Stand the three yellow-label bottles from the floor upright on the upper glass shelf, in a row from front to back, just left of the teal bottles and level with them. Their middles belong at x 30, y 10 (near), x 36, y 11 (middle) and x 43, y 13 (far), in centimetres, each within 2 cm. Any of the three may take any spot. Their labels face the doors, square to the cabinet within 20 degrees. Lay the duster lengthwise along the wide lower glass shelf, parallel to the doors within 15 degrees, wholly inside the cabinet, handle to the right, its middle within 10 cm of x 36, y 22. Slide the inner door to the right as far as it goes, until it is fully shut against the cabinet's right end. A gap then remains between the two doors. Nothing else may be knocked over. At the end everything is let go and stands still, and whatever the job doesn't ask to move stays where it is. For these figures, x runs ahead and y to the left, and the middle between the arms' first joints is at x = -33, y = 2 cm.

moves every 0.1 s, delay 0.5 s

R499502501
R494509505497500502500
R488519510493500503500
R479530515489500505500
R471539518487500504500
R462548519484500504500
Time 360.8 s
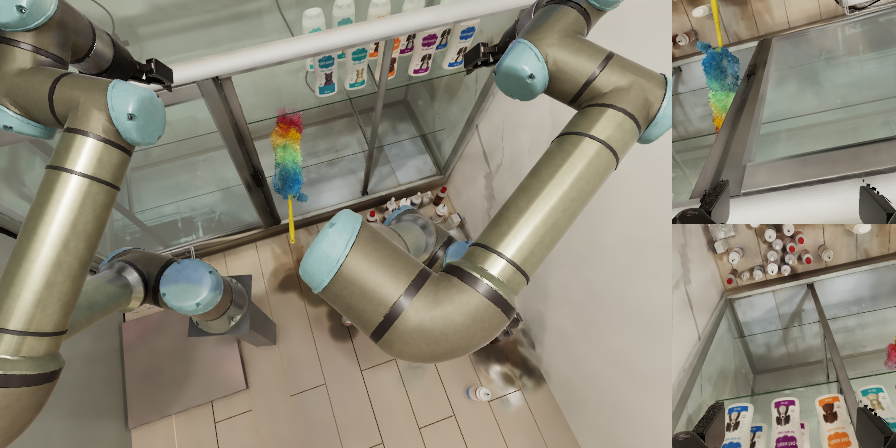C565 R586637405494588547400498491088 L406637390498589546400501494087

R453558519482500501500
R444564516480500499500
R435569512480500495500
R429573505481500492500
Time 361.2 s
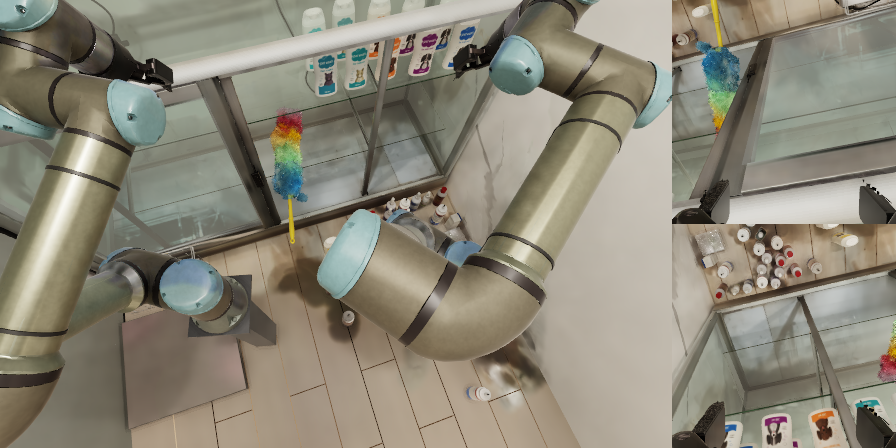C565 R581644409491592539401494491088 L406637390498589546400501494087

R425574498484499488500
R425574489486498486500
R427572481489498485500
R432568475492497484500
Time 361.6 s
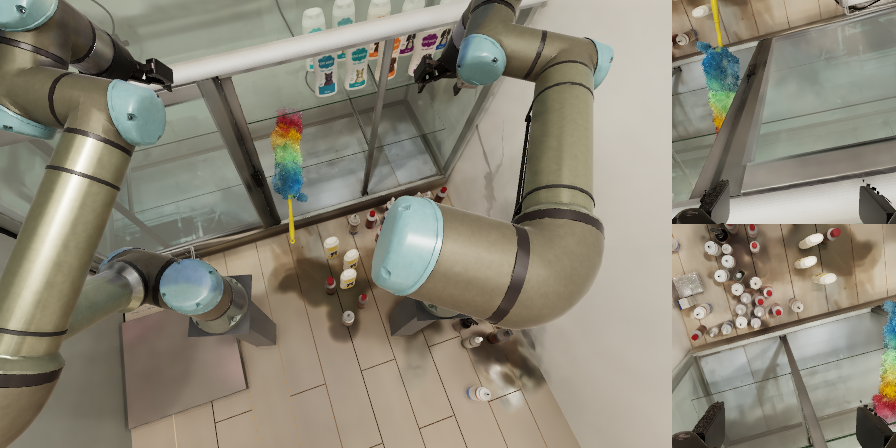C565 R561669415491599514401492493088 L406637390498589546400501494087

R439561472495497484500
R448553471497497485500
R459544473499497488500
R470533479501497491500
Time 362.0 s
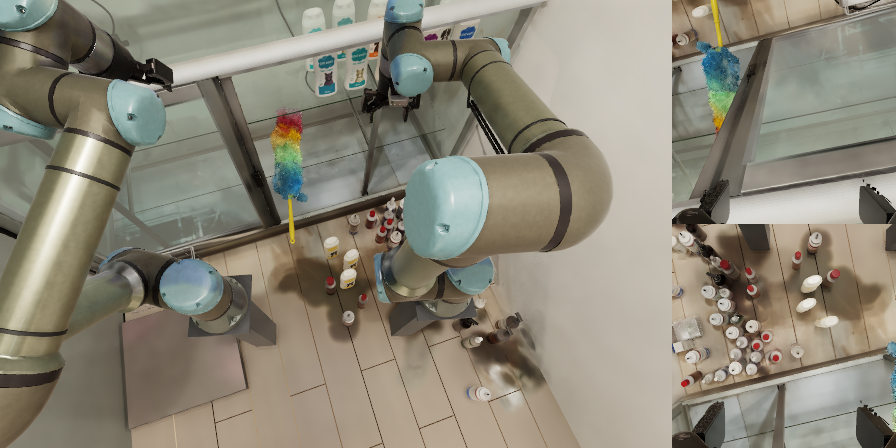C565 R537692413505600497400505492088 L406637390498589546400501494087

R482520486501498494500
R492509494
R498502498
hold
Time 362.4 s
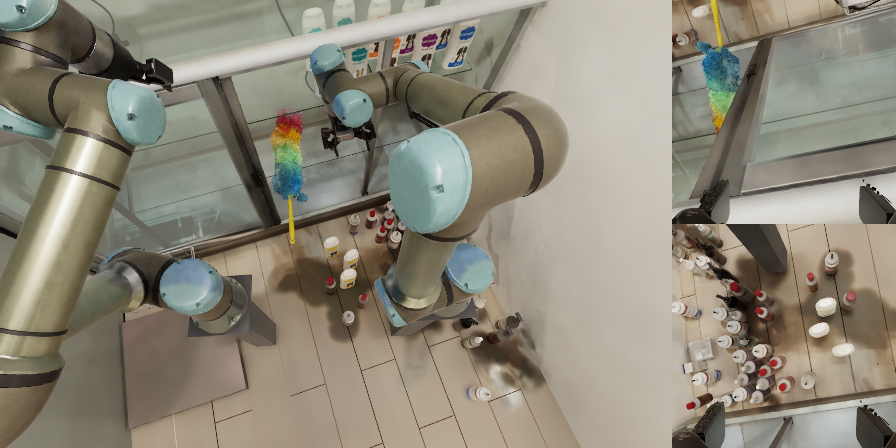C565 R516713403524597491403523488088 L406637390498589546400501494087

hold
hold
R495503503
R484513508502499497500
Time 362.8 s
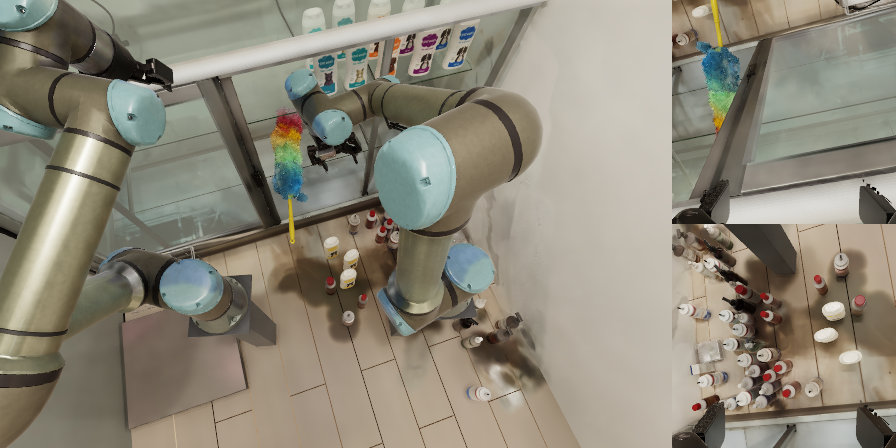C565 R510720398531595493406530486088 L406637390498589546400501494087

R466527514505499494500
R449544518509498491500
R435558517512497490500
R425572510514496489500
R420581500516496490500
R421587489517496492500
R429586480517495494500
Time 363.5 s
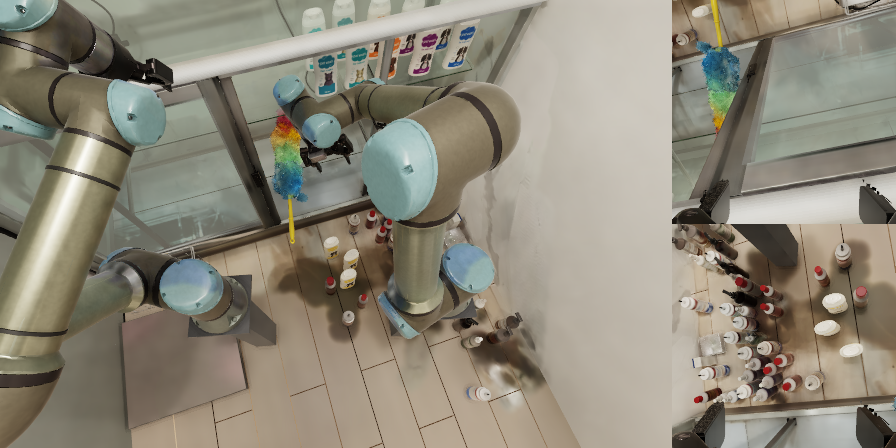C565 R502726401536593497407535487088 L406637390498589546400501494087

R441578475515495496500
R457563476512496497500
R474541482507498499500
R489519491503499499500
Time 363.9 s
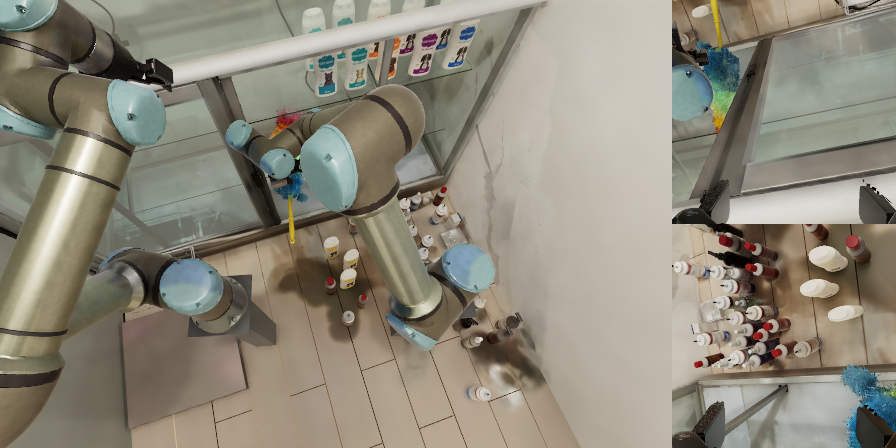C565 R476752404547587515413548490088 L406637390498589546400501494087

R497505498
hold
hold
hold
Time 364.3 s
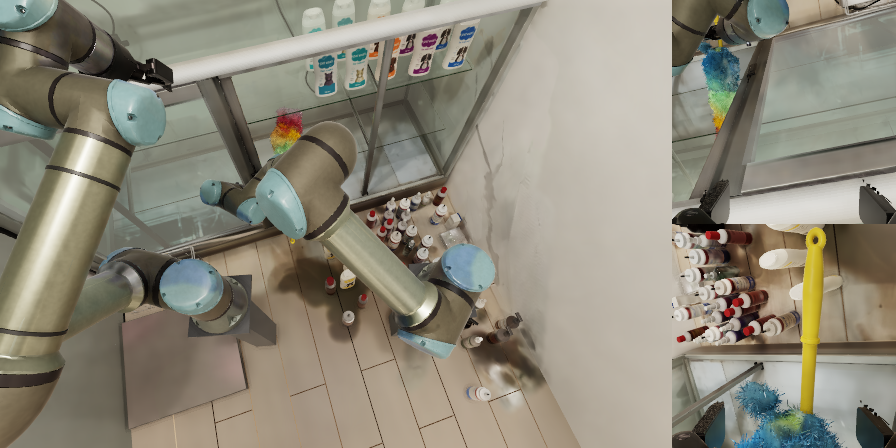C565 R456778396550580533416554495088 L406637390498589546400501494087

hold
hold
hold
hold
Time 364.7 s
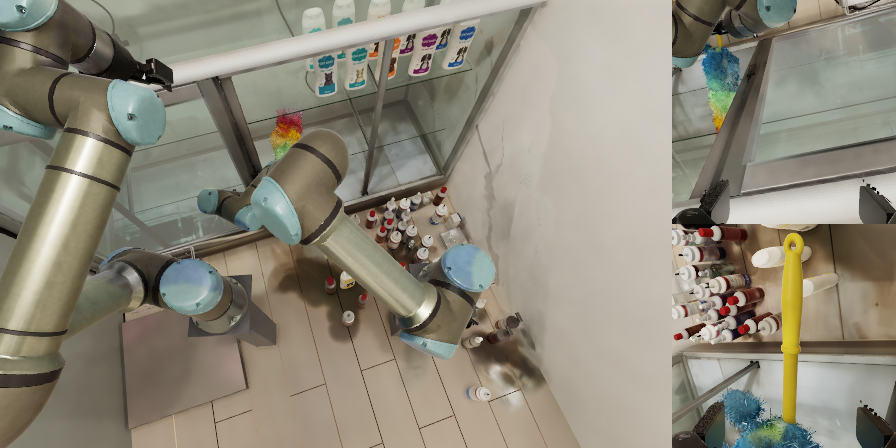C565 R454781394550580535416555495088 L406637390498589546400501494087

R509517506
R526546516
R536558520
R525538513
R509511504
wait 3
R501500501501501500460
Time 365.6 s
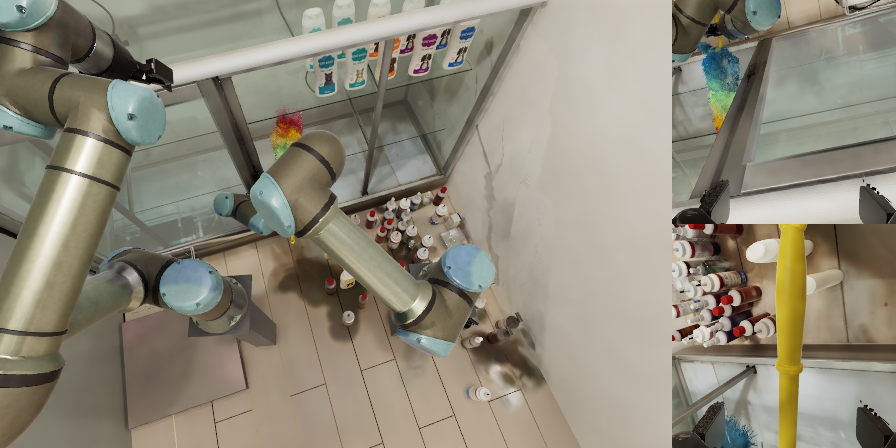C565 R463797400550580535416555495088 L406637390498589546400501494087

R500500501501501501460
R500499501501501501460
R500500500500500500460
R500499500500500500460
R499498501500500500460
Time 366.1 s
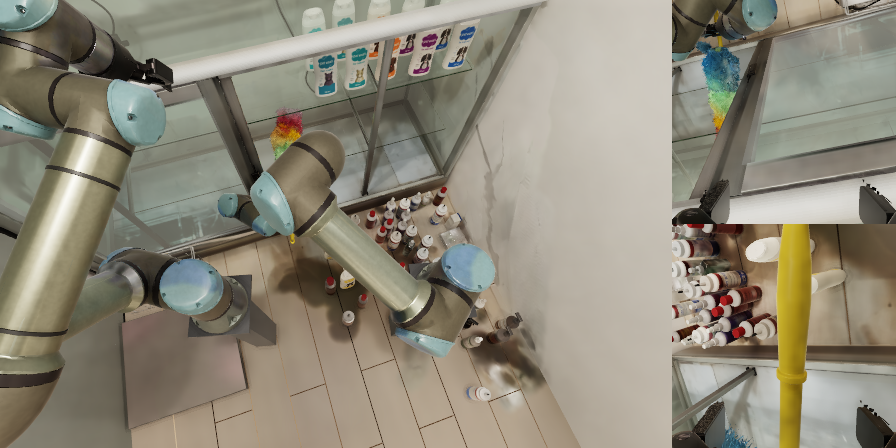C565 R463797400550579535416555495087 L406637390498589546400501494087

R499499500500500500470
R500499500500500500485
R500499500500500500493
R500499500500500500493
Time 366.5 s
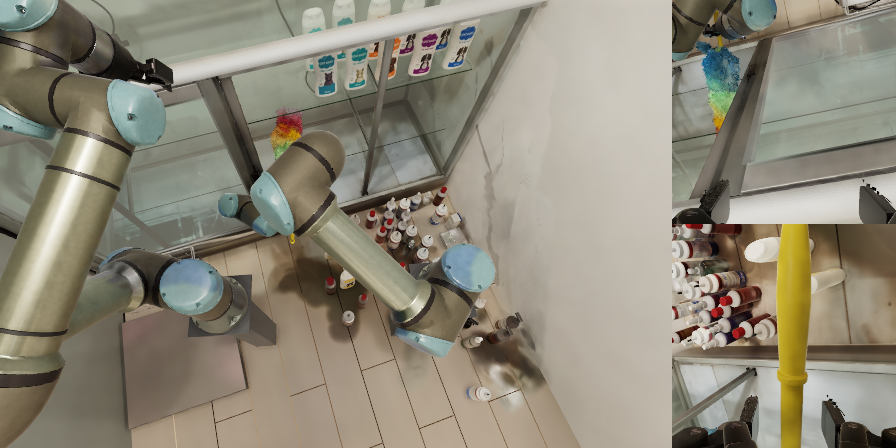C565 R463797400550579535416555496031 L406637390498589546400501494087

R502494500501500500493
R504488501502500500493
R506484501503500501493
R506484501503500500493
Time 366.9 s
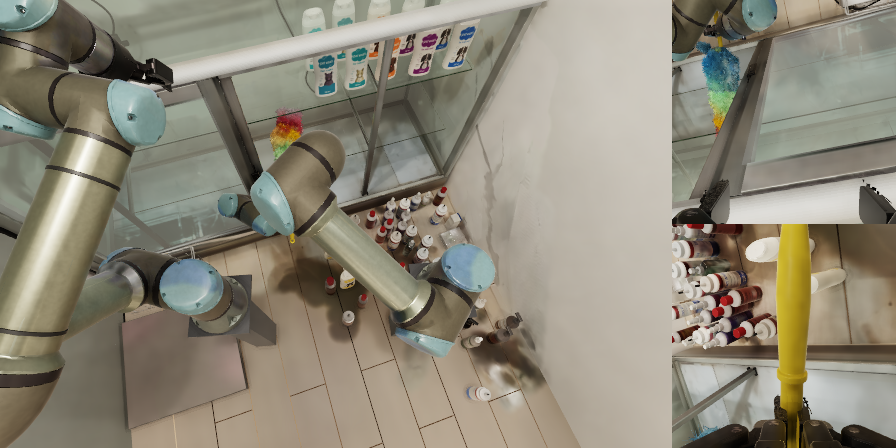C565 R463797400550579535416554496008 L406637390498589546400501494087

R506485501503500500493
R506486501
R506486500
R506485501
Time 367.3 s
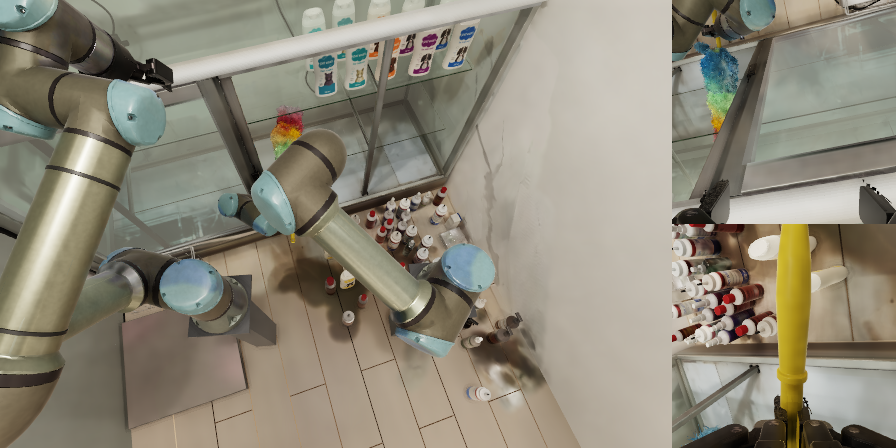C565 R464794400550579536416554497008 L406637390498589546400501494087

R506484501
R507485501
R507485500
R507485501
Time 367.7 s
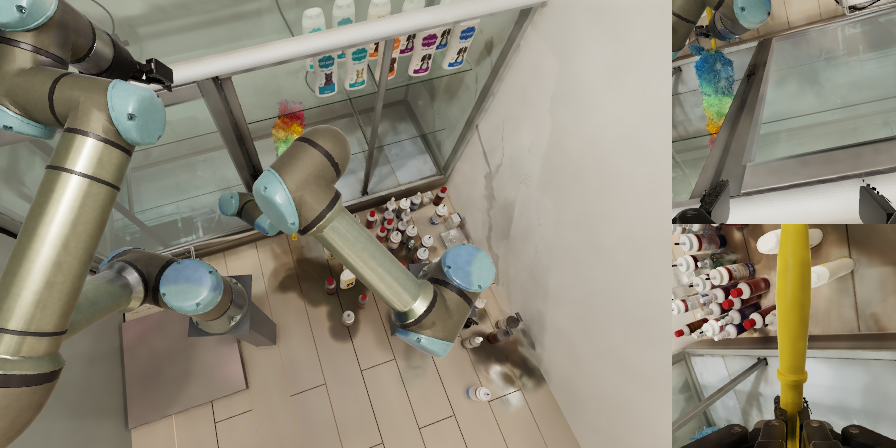C565 R466789400550578538416554498008 L406637390498589546400501494087

R504490500
R502496501
hold
hold
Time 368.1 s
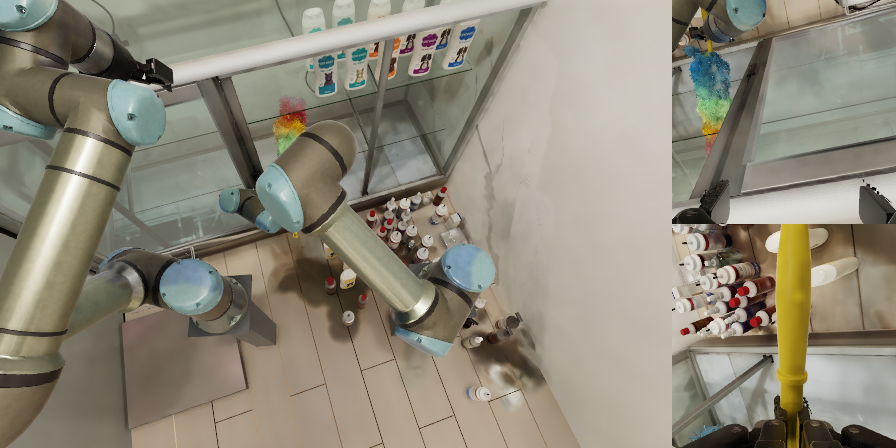C565 R468782400550578538416554498008 L406637390498589546400501494087

hold
hold
R502501500500499500493
R506503501499497501493
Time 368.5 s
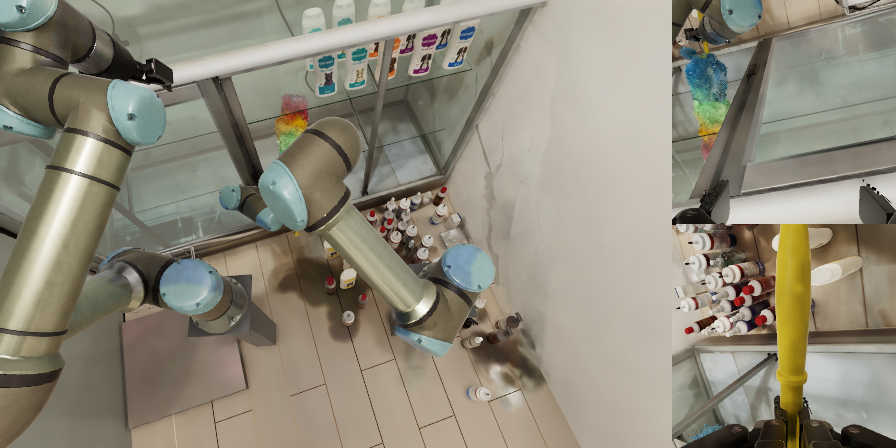C565 R469780401549578538416554498008 L406637390498589546400501494087

R511505503498494501493
R517507504496491502493
R521506505496489502493
R525505505495486502493
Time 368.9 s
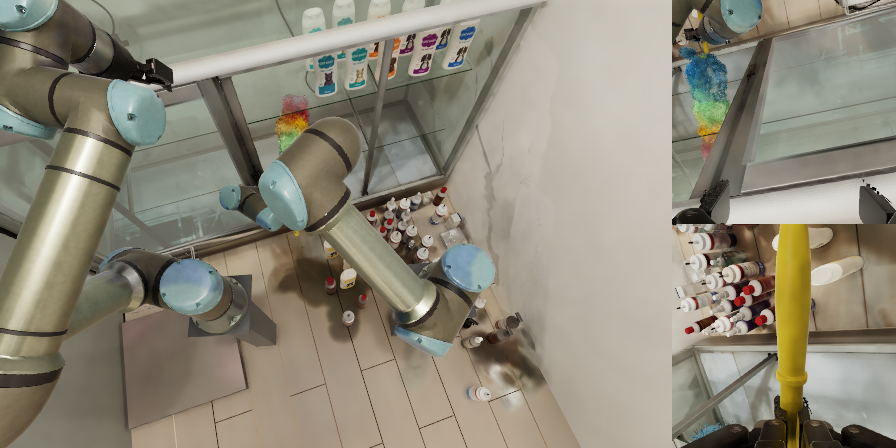C565 R469780401549578538416554498008 L406637390498589546400501494087

R528502505496484502493
R530499504496483502493
R532496503497482501493
R531492502498482500493
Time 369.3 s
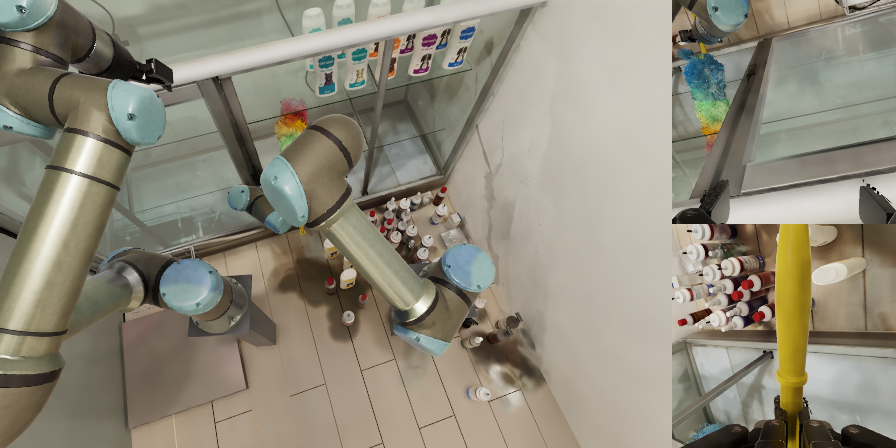C565 R474782402545580540416553490008 L406637390498589546400501494087

R530489500500482500493
R528486498501484500493
R525486497501485499493
R521486498501487498493
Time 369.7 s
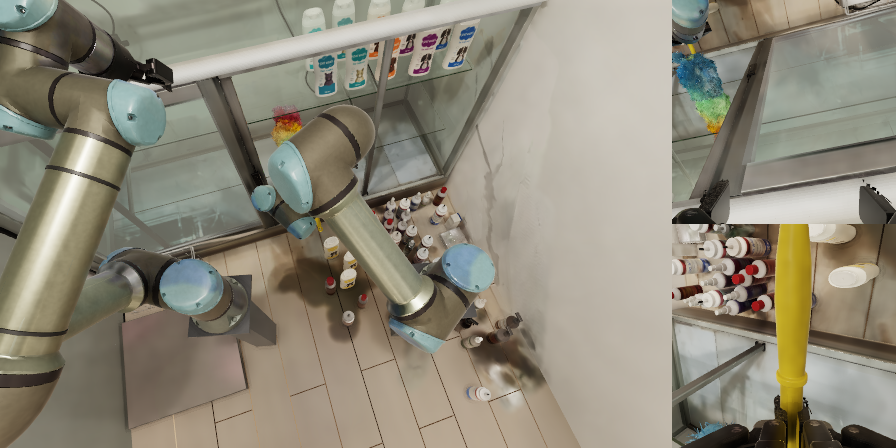C565 R484783404535583543419550470008 L406637390498589546400501494087

R515488498501490499493
R509492499501494500493
R504496499
hold
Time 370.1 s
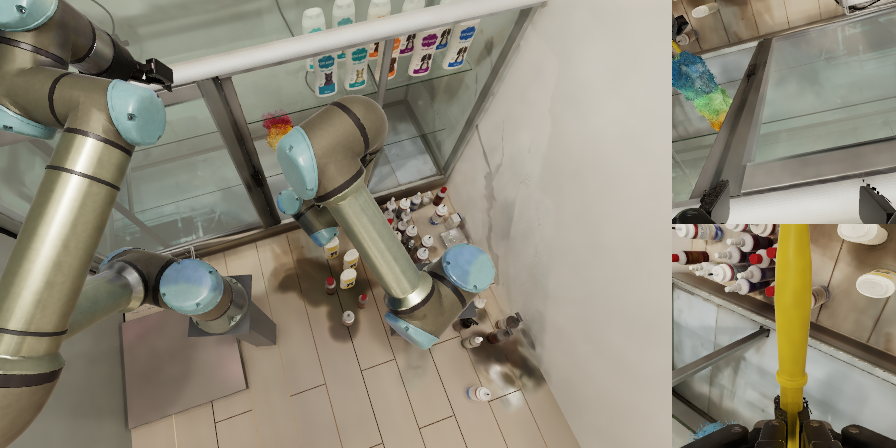C565 R496778404524583550428550452008 L406637390498589546400501494087

hold
hold
hold
R498501501
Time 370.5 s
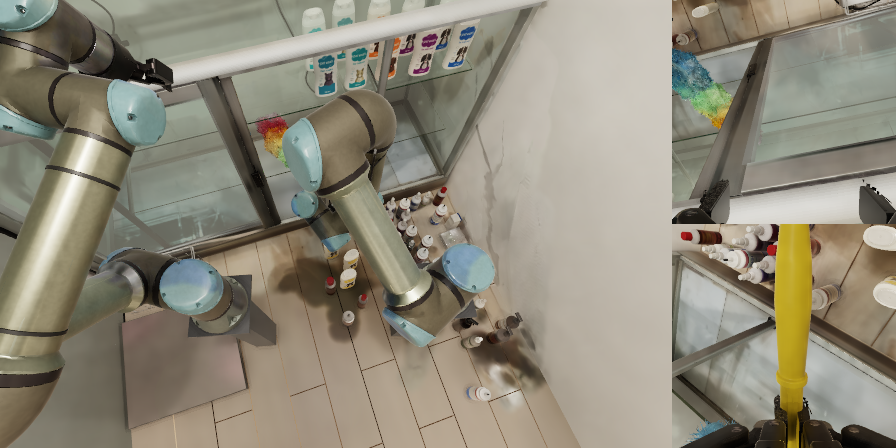C565 R500775403520582553433551446008 L406637390498589546400501494087

R495503506499498500493
R490506513498495501493
R486511520496491501493
R481513527495488502493
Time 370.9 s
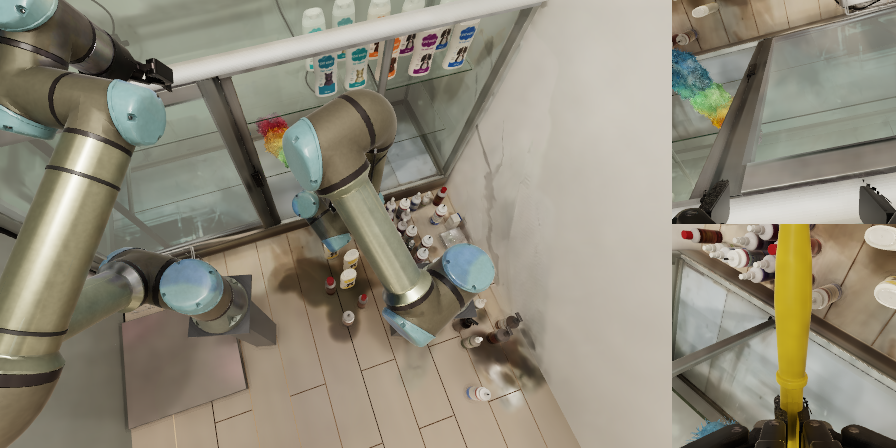C565 R500775403520582553434551446008 L406637390498589546400501494087

R478515533495485503493
R476515539496482503493
R475514544498480504493
R474511549499478504493
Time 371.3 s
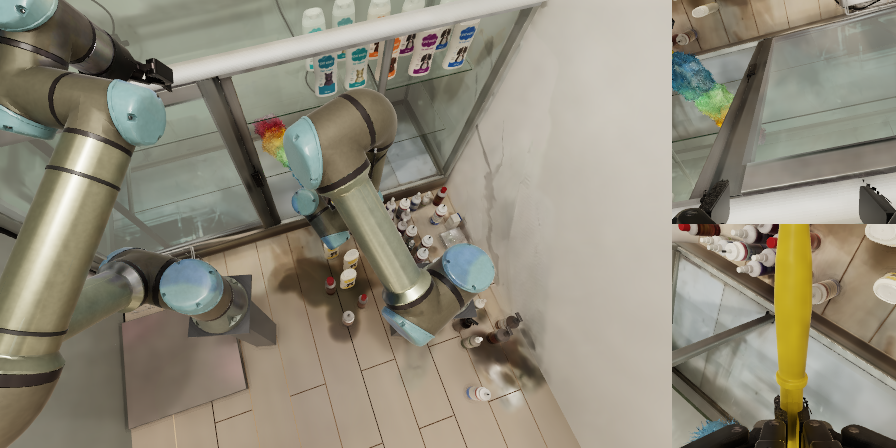C565 R498776406517583553435550442008 L406637390498589546400501494087

R475509553501476504493
R477506556503475503493
R480503557505474503493
R484500557507475503493
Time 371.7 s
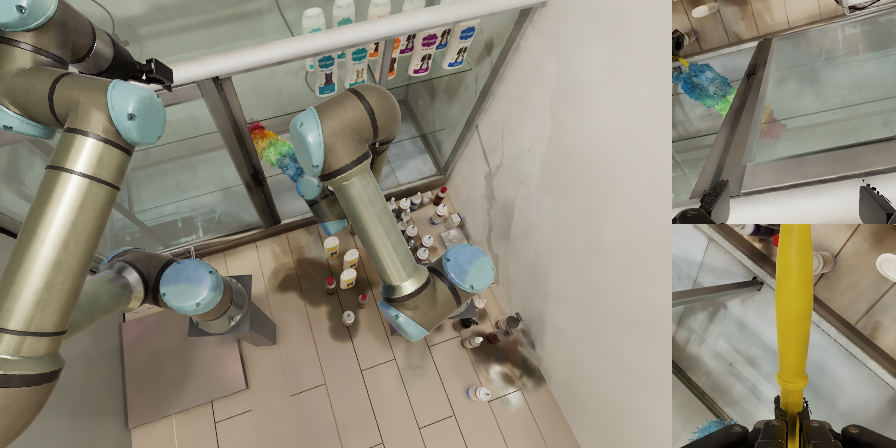C565 R489781419504586551446545428008 L406637390498589546400501494087

R488497556509475503493
R491495554511476502493
R495493550512477501493
R497492546513479500493
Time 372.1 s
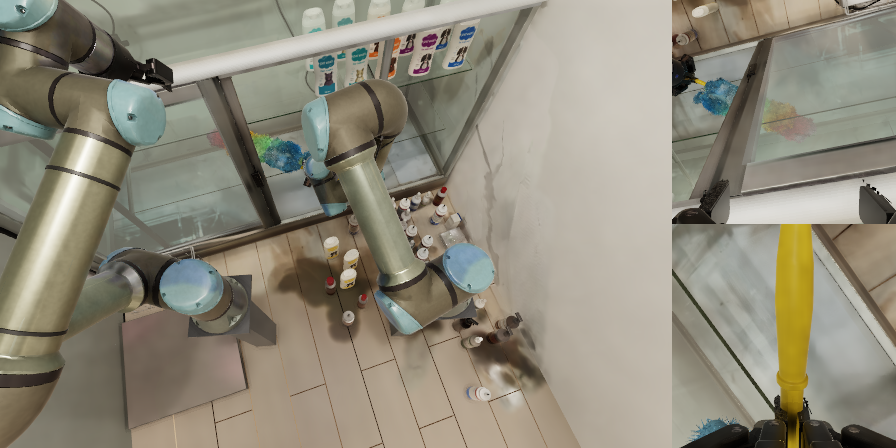C565 R479783441482584551471545415008 L406637390498589546400501494087

R500492540513482500493
R502492534512485500493
R503494527510488500493
R503495520507491500493
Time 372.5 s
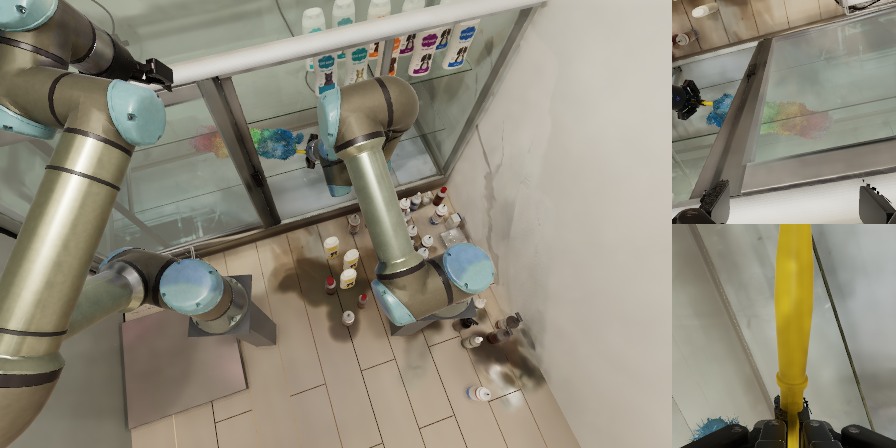C565 R475780461463577553496555417008 L406637390498589546400501494087

R502498511504494500493
R501500504501497500493
R500503500
R500503499
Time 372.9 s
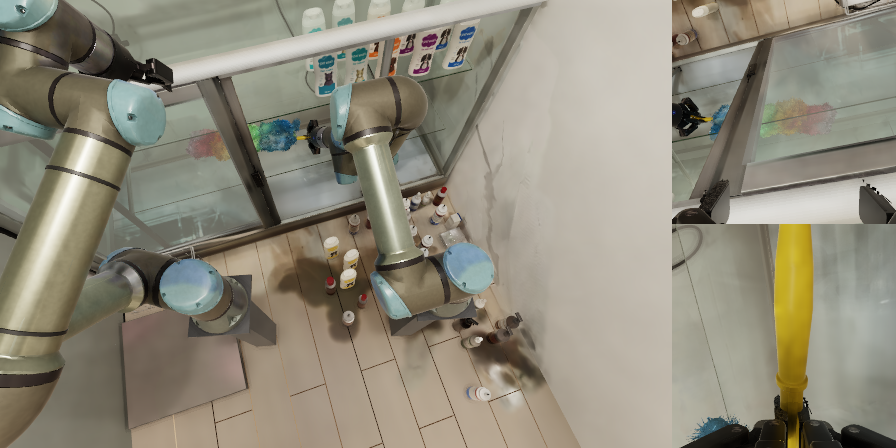C565 R475777473453569555510566426008 L406637390498589546400501494087

R500502499
R500503499
R500502499
hold
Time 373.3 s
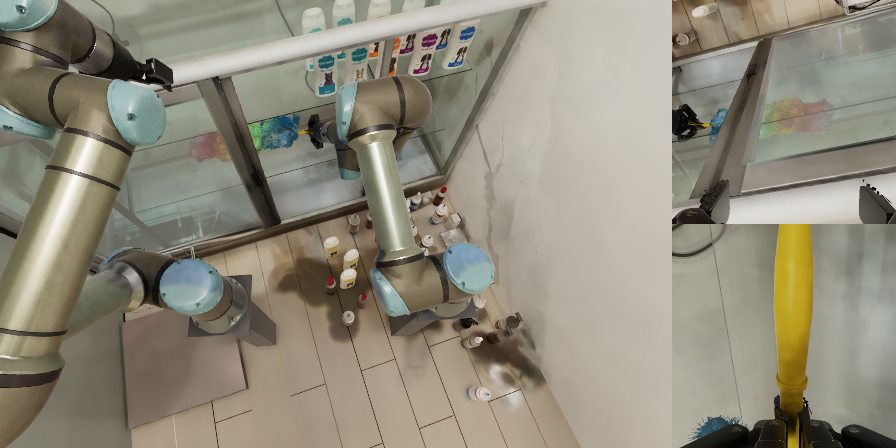C565 R476776477449566555516570430008 L406637390498589546400501494087

hold
hold
R500510501501500498493
R500528501502500494493
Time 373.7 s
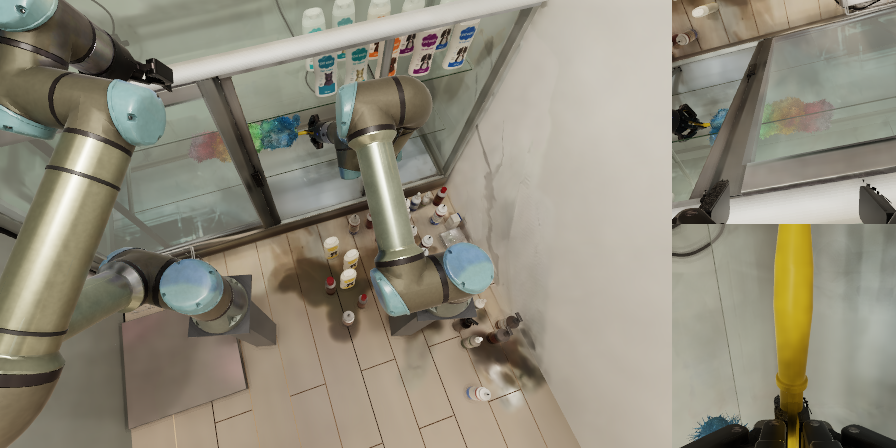C565 R476776477449566555516570430008 L406637390498589546400501494087

R500536500503500492493
R499524499502500495493
R500508499
hold
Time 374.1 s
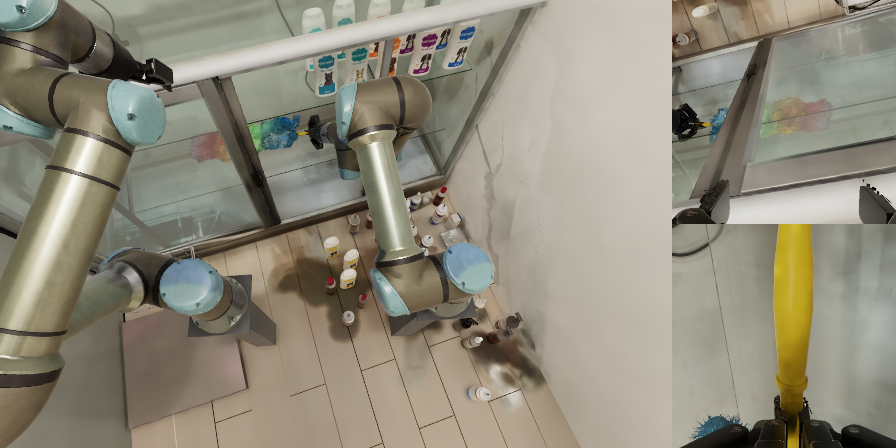C565 R476776477449566555516570430008 L406637390498589546400501494087

hold
hold
R500500500500500500540
R500500500500500500540
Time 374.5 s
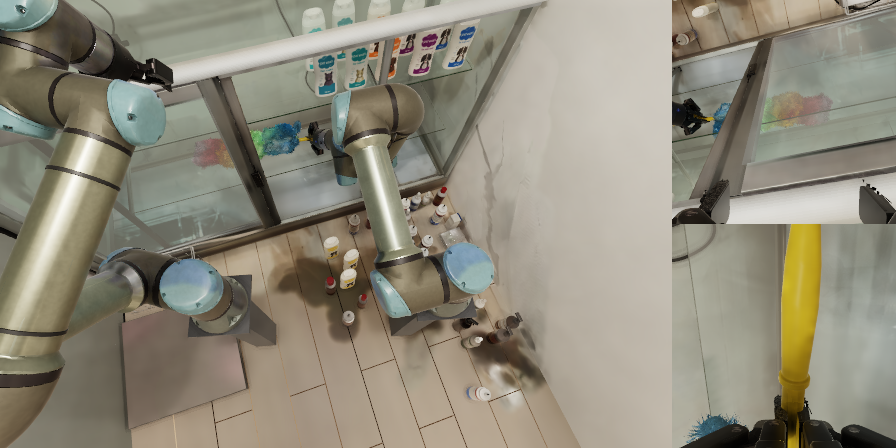C565 R476786477454568557520571432008 L406637390498589546400501494087

R500499499500500500540
R501498499500500500540
R503493496500500500536
R505488495500500500523
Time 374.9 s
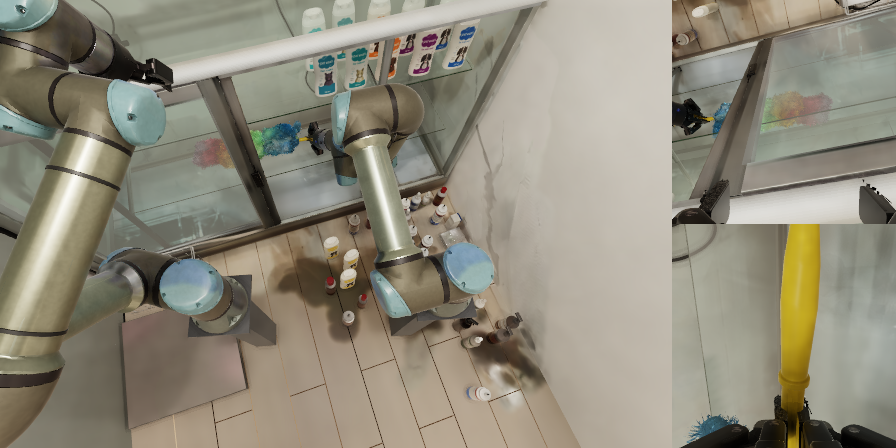C565 R476786477454568557520571432008 L406637390498589546400501494087

R504490496500500500511
R504488497
R504486496
R504488496
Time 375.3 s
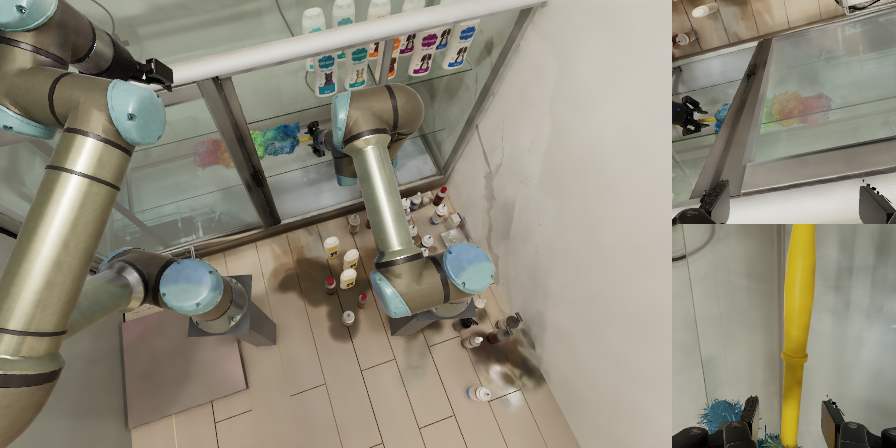C565 R476786477454568557520570432052 L406637390498589546400501494087

R504488497
R505487496
R504488497
R502492500
